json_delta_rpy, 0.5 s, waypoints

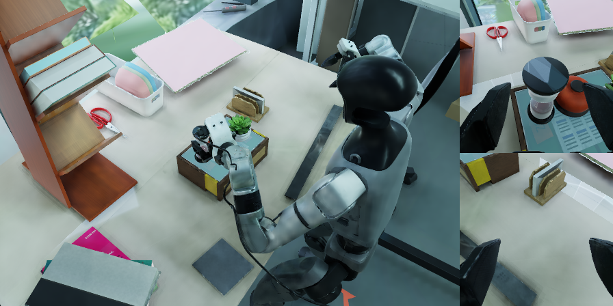R 253 -351 140, 63 57 -53, 70 -71 6, 84. L 376 92 177, 87 -34 -36, -36 -93 0, 67. Camera -129 679 1012, 38 -52 -76, -81 -59 0

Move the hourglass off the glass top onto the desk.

{"left": {"position": {"x": 16.5, "y": -4.7, "z": -6.5}, "rotation": {"roll": 0.3, "pitch": -0.5, "yaw": 0.1}, "grip": 0.78}}
